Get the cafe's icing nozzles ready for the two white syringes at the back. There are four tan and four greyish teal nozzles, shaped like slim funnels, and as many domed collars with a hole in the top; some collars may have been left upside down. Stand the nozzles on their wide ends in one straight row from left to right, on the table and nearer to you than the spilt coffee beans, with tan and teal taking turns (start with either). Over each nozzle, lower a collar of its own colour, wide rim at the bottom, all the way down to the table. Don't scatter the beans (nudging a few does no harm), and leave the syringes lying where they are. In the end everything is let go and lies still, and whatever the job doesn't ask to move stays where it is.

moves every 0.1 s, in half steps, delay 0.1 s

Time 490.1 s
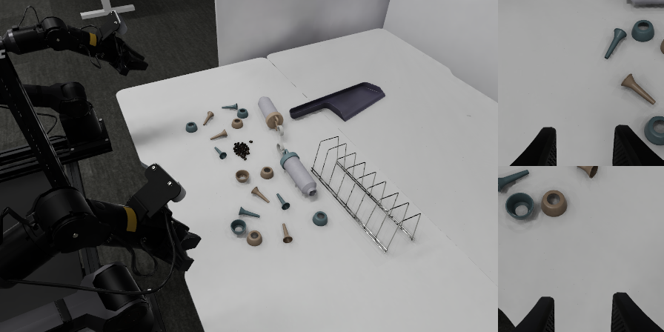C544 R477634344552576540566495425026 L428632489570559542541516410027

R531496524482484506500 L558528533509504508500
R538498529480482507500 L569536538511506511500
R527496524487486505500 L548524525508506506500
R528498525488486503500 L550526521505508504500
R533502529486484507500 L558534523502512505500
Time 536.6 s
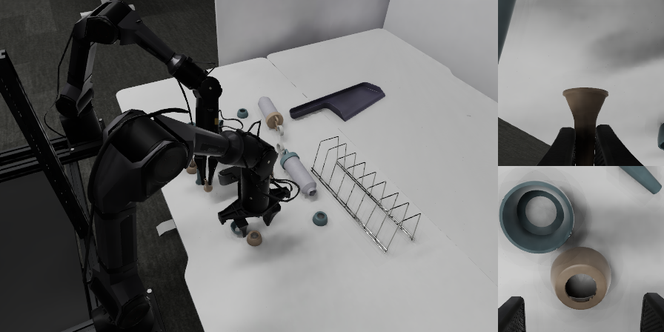C544 R504675379500600501590499544054 L475671411498580441600498495009

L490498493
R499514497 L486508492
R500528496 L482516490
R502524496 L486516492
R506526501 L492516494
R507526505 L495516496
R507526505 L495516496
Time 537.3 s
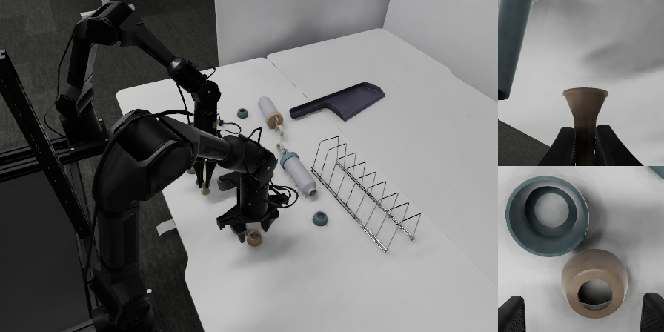C544 R503679377498600499590502543054 L473674410497580440600499494009

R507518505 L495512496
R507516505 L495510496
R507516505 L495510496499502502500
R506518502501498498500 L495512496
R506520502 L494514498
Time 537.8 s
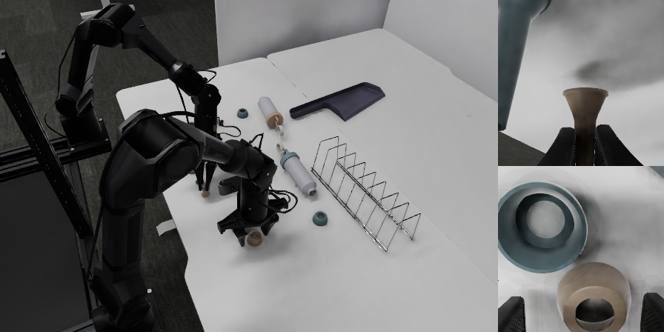C544 R503682377498600500590502543054 L473676410497580440600499494009

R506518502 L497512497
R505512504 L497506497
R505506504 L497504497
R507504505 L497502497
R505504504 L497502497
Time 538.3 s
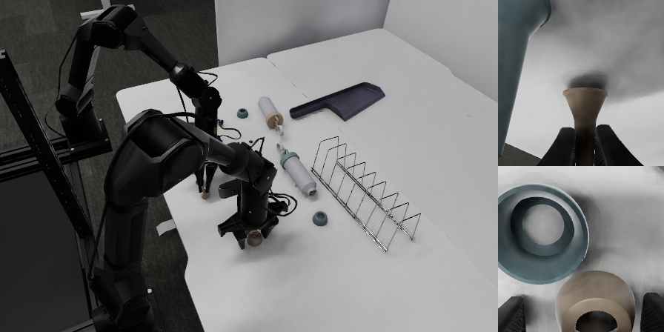C544 R503685377498600499590502544054 L472678410496580440600500493009

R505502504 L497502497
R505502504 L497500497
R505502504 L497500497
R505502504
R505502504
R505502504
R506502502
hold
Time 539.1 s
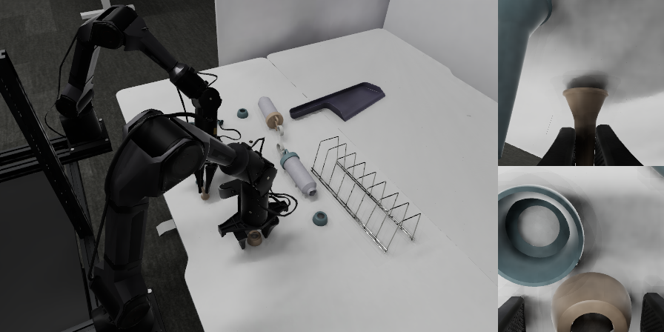C544 R504685377499600500590501544054 L472678409496580440600500493009

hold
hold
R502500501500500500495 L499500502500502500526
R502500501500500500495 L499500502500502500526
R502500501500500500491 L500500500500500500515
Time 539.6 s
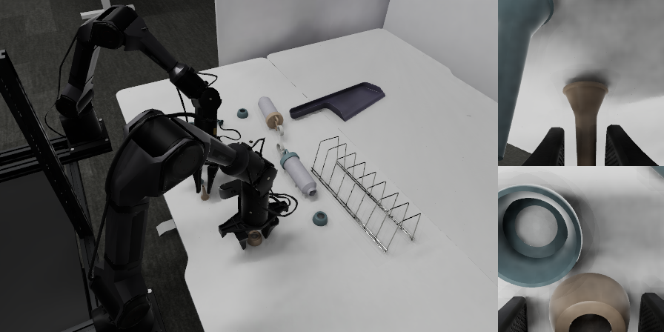C544 R504686377499600500590501544051 L472678409496580440600500493026

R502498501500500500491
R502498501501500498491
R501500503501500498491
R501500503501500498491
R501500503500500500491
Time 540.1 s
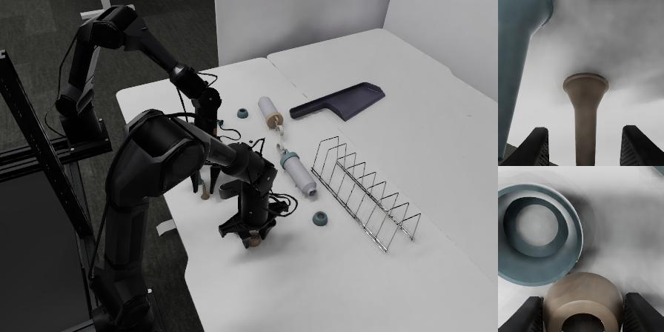C544 R504685377499600499590501544037 L472678409496580440600500493034

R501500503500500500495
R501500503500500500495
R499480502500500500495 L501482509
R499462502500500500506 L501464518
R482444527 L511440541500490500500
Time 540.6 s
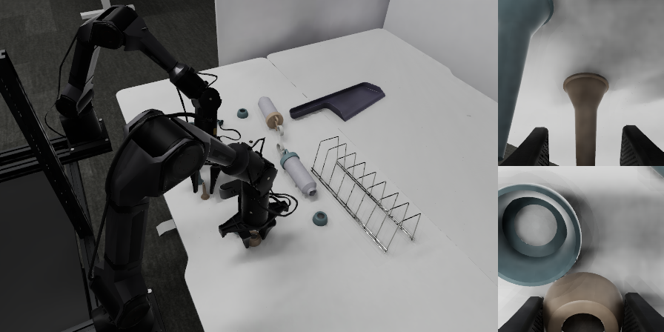C544 R504685377499600499590501544037 L472677409496580440600500493034

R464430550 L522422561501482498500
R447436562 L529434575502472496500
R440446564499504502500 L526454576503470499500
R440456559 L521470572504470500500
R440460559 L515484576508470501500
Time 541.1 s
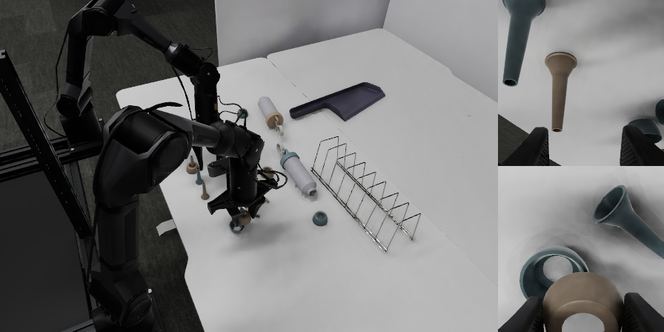C544 R497676387499600499589501545037 L476667420505580440600500508034

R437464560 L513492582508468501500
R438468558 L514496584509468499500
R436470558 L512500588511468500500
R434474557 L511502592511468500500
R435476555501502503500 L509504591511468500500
